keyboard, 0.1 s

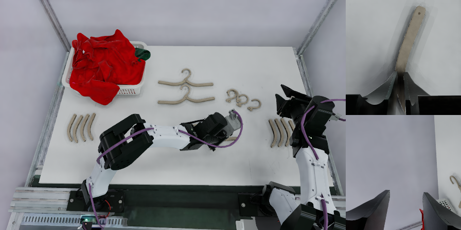R 371 719 486, 11 36 93, -24 92 -33, 40. L 180 927 400, 66 67 35, 45 2 -89, 11. Camera 947, -1 87 48, 100 1 0

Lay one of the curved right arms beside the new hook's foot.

L> r11 x11
